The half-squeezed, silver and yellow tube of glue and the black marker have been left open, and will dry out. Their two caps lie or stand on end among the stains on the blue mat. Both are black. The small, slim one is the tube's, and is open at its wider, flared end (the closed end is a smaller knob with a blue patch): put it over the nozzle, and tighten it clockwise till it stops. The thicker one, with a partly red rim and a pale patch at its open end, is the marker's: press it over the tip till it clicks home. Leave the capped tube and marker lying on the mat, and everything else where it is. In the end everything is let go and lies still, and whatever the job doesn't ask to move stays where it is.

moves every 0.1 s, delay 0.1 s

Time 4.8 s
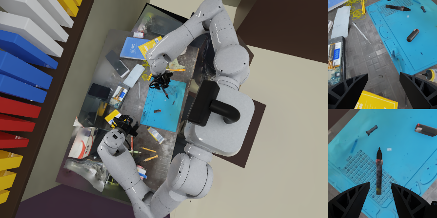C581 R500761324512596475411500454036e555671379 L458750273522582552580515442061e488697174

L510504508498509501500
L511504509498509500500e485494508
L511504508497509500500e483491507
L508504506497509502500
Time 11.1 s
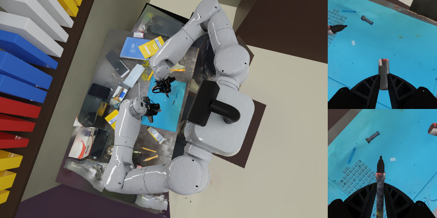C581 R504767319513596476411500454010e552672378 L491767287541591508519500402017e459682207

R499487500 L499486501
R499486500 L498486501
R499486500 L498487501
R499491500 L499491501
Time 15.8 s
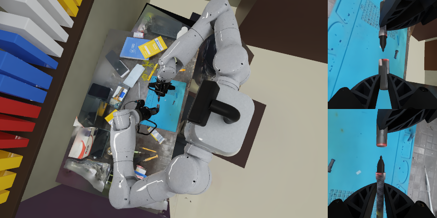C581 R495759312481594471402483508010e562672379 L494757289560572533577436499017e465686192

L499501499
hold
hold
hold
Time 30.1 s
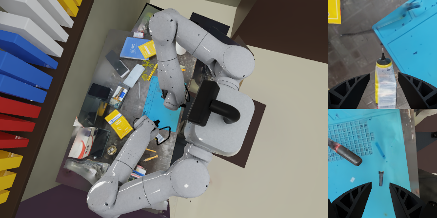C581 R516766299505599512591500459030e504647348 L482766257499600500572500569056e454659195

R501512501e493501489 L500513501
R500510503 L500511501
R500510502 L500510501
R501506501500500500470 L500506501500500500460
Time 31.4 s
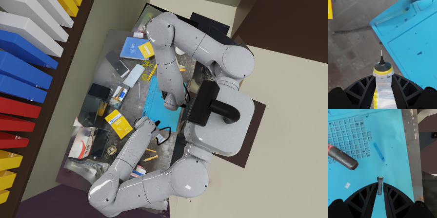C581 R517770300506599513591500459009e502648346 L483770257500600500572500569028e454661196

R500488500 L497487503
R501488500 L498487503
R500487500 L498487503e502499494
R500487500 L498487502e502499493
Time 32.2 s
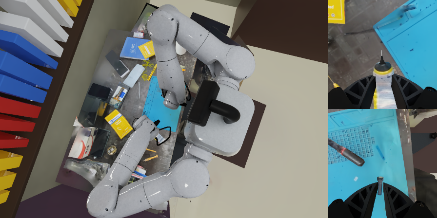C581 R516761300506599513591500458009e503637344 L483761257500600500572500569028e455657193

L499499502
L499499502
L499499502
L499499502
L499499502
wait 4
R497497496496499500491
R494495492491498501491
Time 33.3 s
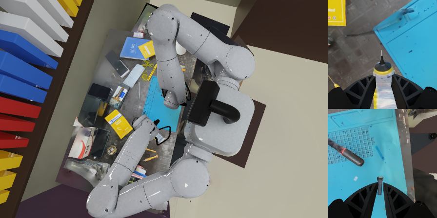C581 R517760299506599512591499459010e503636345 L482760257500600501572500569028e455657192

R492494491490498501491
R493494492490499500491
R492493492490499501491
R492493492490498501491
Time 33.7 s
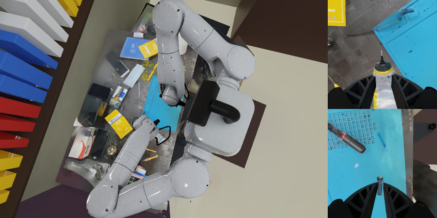C581 R514758295504600497593495463010e508634351 L482760257500600501572500569028e455657193

R493494492490498500491
R492494493490498501491
R491494493491498501491
R492494493491498501491
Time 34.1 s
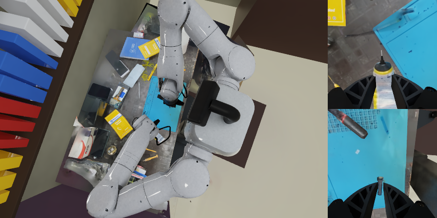C581 R511755291504598483594490467010e513632356 L482760257500600501572500569028e455657193

R491494492490498501491
R491494493490499501491
R490494493491499501491
R491494493491498501491
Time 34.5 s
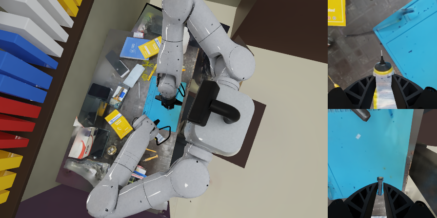C581 R509752287504595470595488472010e516631359 L482760257500600501572500569028e455657193

R491494493490498501491
R491495494490498501491
R490495494490498501491 L503497501506504500490
R491495493491498500491 L505494501512509500490
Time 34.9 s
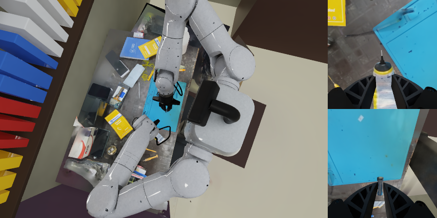C581 R505749283504590456596485478010e519631362 L482760257500600501572500569028e455657193

R492495493491499500491 L508493497514510499490
R492495492490498501491 L508494497514510498490
R492495492490498501491 L508494497515510498490
R491495492490498501491 L507493497515509499490
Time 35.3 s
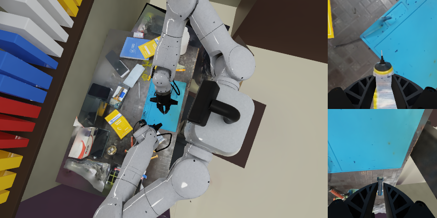C581 R502746279505582442597483484010e521634364 L485757259503597524583485553028e463655177

R492494492490498501491 L508493497514509499490
R493494493490498500491 L508494497514509498490
R495492493489498500491 L507494497514509498490
R495491494489498501491 L506494497514509499490
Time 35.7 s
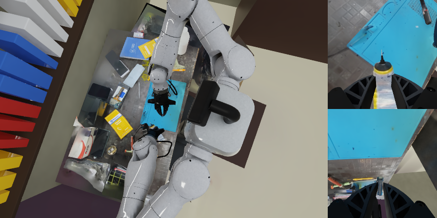C581 R500744276506573432598482490010e521637366 L488754260508591541589475537028e473654164

R497491495489498501491 L506494498514509499490
R499490495488497501491 L506495497514510499490
R500490495488497501491 L505495497514510499490
R499490495488498501491 L506495497514509499490
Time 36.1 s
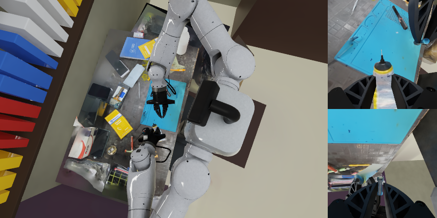C581 R499738273509559420598482498010e523641368 L491750261519578560593467514027e484654156

R499489495488498501491 L507495497514510499475
R499490495488497501491 L508496497514510499475
R499490495488497501491 L507496497514510499475
R499490495488498500491 L509497496513511498490
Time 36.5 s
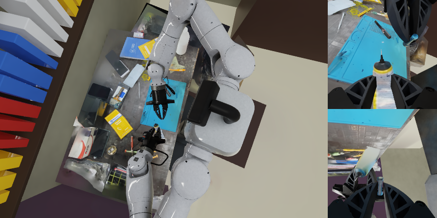C581 R500734270511546412599484504010e524646369 L493747261528564571594466494027e488654153

R499489494488498500491 L509497497513511498490
R499490494488497501491 L509497497514511499490
R499490494488497501491 L510497497514511499490
R499490494489498501491 L511498497513511498490e486510511
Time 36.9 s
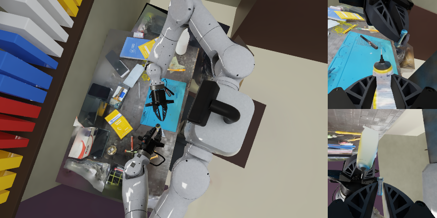C581 R500728267515527405598487512010e523652369 L496743261541545579590470470027e483655157

R500490494488498501491 L511497497513512498490e486512512
R500489494488497500491 L511496498514511498490
R500490494488497500491 L511497498513511498490
R499489494488497501491 L509496498514511499490
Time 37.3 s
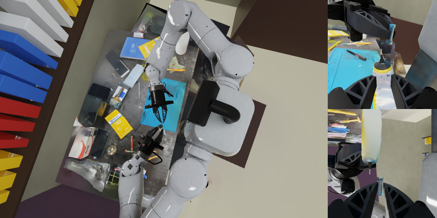C581 R500723265519510402598491518010e522659368 L499740261555527579584477450027e476659162

R500490494488497501491e503526498 L509495499514512499490
R499490494488497501491e506528498 L509496499514512499490
R498494497493499500491 L506499500508507499490
R497499499 L503503499
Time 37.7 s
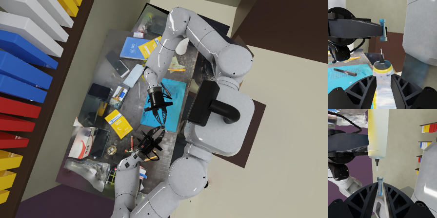C581 R501719263524495403597495524010e522667366 L502737261566512574575487435027e470664169

L502501498e503502497
L501501499
L501501498
L502501498
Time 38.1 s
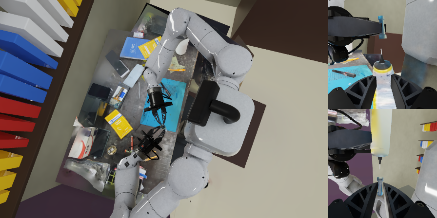C581 R500718263524494403597496524010e522668366 L502738261567510573574488434027e470665170

L501501498
hold
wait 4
L500496501
L499491501
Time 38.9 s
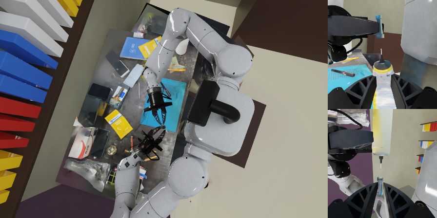C581 R500718263523494403597496524010e522668366 L503738260567510573574487434027e470665169

L499487502
L498487503
L498488503
L498488503
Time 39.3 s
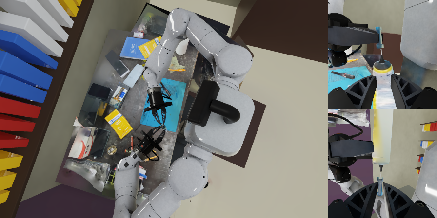C581 R500718263523494403597496524010e522668366 L503734261567511573574487434027e471663168

L498488503e508498492
L498488504e508498492
L500492502
L501496501
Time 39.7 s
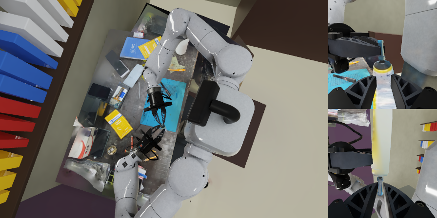C581 R500718263523494403597496524010e522668366 L502731262567511573574487434027e473662165

hold
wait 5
R500500500500500500520
R500500500500500500520
R500500500500500500515
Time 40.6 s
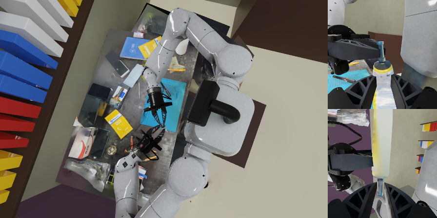C581 R500718262524494403597496524020e522668366 L502730262567510573574487434027e474662165

L498502500
L498502500
hold
hold
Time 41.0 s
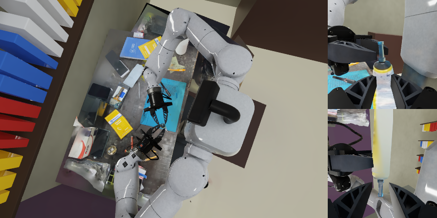C581 R500718262524494403597496524028e522668366 L502730262567510573574487434027e473662165

R500500499507504501500
R500500499515507502500
R501496500517507502500
R502496499517506502500
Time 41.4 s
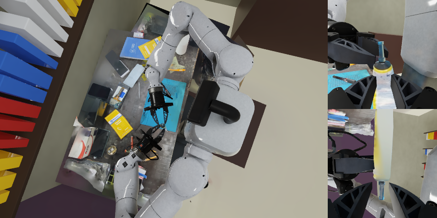C581 R500719262517508402598494516028e525661369 L502730262567510573574487434027e473662165

R502497499518506501500
R502496499518506501500
R502496499517506501500
R502497498517506500500
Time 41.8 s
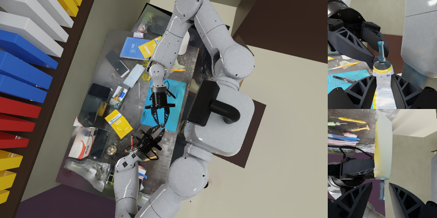C581 R499720262507535406600492505028e529648373 L502730262567510573574487434027e473662165

R502497498518506499500
R502497497518505498500
R502497497517505498500
R502497497517505498500e494479491
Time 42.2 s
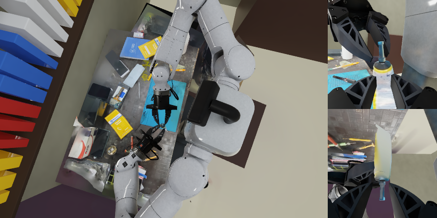C581 R499720262501555417599489494028e531639373 L502730262567510573574487434027e473662165

R502497497518505497500
R502497496518504497500
R502498496517504497500
R501499497517504496500
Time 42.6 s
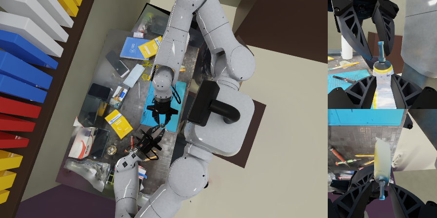C581 R499720262497575434597487481028e527630368 L502730262567510573574487434027e473662165

R501499497518504495500
R499499497518504495500
R499499497517504495500
R498499497517504495500
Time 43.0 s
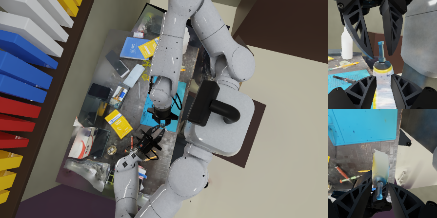C581 R500721262501591459594485469028e517621355 L502730262567510573574487434027e473662165

R498500498517504494500
R497500498517504493500
R497500498510502496500
R497499497e500489486
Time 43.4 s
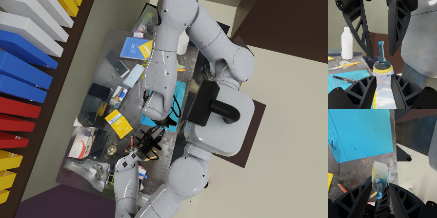C581 R500721262509598481590484460028e511615341 L502730262567510573574487434027e473662165

Re503493495
hold
hold
hold
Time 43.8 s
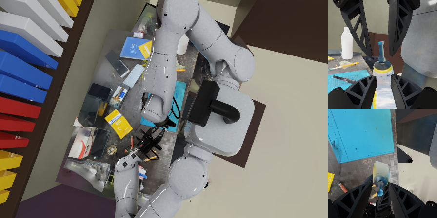C581 R499721261509598482590485460028e511612338 L502730262567510573574487434027e473662165

R500499500
R499498500
R499498500499500500472
R499499500500500500472e503493496
R500499500500500500484e503493495
R500500501500500500493
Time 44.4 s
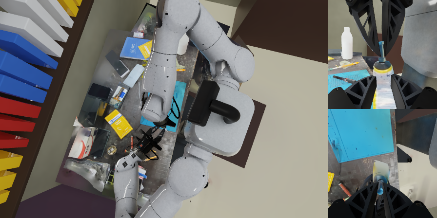C581 R499721261509598482590484460008e511612337 L502730262567510573574487434027e473662165

R500500500500500500493
R500500500500500500493
R500501500501508499493
R500503500501516497493
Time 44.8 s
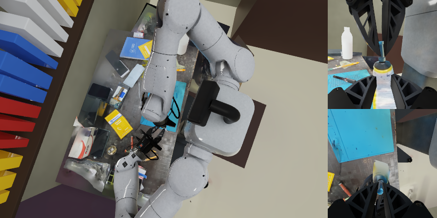C581 R499721261509598481589484457007e511611336 L502730262567510573574487434027e473662165

R499503501502519497493
R499502501502519497493e505487487
R500501501502518497493
R500501502502518496493
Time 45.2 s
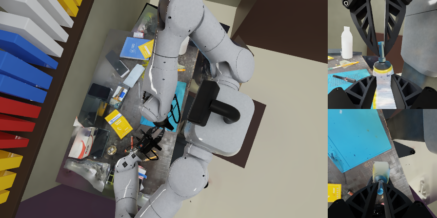C581 R499721261508598481573481435007e513607333 L502730262567511573574487434027e473662165

R500501502502519496493
R499501502502519497493
R500501502502519497493
R500501501502519496493
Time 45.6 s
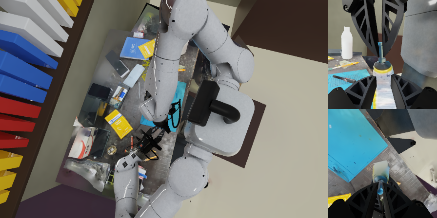C581 R498721262508598481551479417007e514604329 L502730262567511573574487434026e473662165

R500501501502518496493
R500501501502518497493
R500501502502519497493
R500501502502519496493
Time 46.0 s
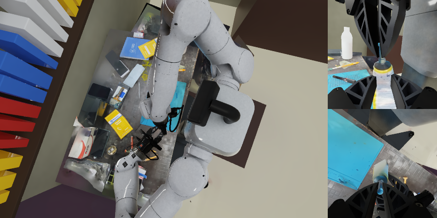C581 R498721262508598481525480405007e515602326 L502730262567510573574487434026e473662165

R500501501502519496493
R500501501502519497493
R500501501502519497493
R500501501501518497493e499502502
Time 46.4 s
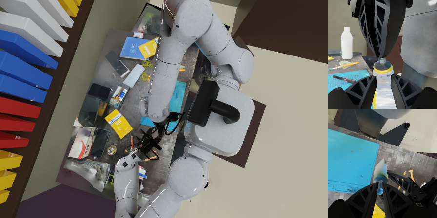C581 R498722263508598481497482402007e516601325 L502730262567510573574487434026e473662165

R501501501501518496493e498502503
R501501501502519496493
R501500501502519496493
R501500501502519497493
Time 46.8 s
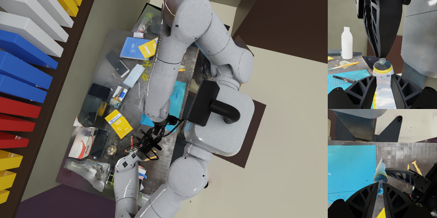C581 R498722263509598481473484405007e516601325 L502730262567510573574487434026e473662165

R501501501502519497493
R501501501501518496493
R501501501501518496493
R501500501502519496493
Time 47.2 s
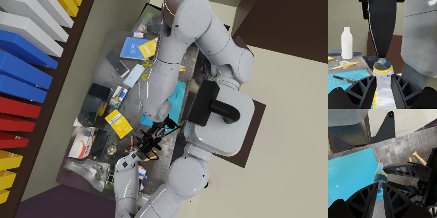C581 R498722264508598481444489418007e516601325 L502730262567511573574487434026e473662165

R501500501502519497493
R501501501502519497493e497505506
R501501500501519496493e496506508
R502501500501519496493
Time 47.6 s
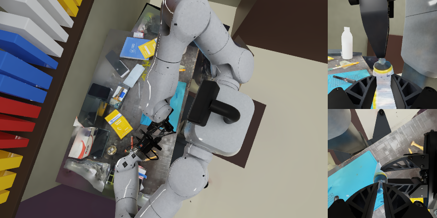C581 R499722264508598482423495436007e515602327 L502730262567510573574487434026e473662165

R501501500502519497494
R501500500501519497495
R502500499501519496500
R503500499501519496500
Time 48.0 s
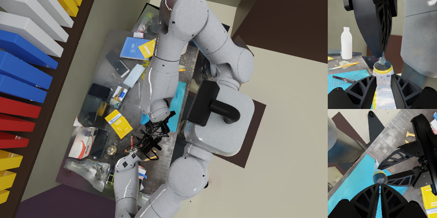C581 R499722265508598482410500457000e514603328 L502730262568510573574487434026e473662165

R502500498501518497500
R501500498501518497500
R501500498501518496500
R501499498501519496500
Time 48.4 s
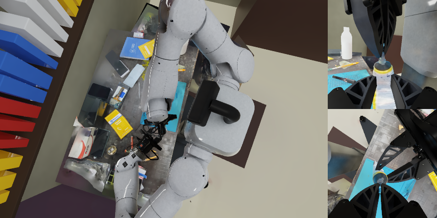C581 R500722265508598482401506487000e513605330 L502730262568510573574487434026e473662165

R501499498501519497500
R501499498501519497500
R502499498501518497500
R502500498501518497500
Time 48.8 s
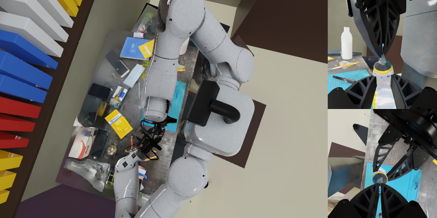C581 R500722265508598482402511516000e513606331 L502730262567510573574487434026e473662165

R501500499502518496500
R502500500502519496500
R499500500502519497500
R498500500502519498500
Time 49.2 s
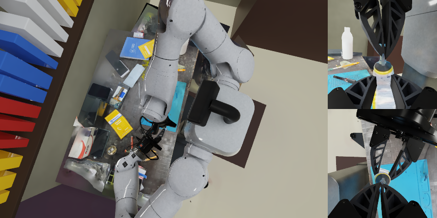C581 R501722264510598481410517539000e513605330 L502730262567510573574487434026e473662165

R499500501503519498500
R499500501503518497500
R499500501502518497500
R498500502502519497500
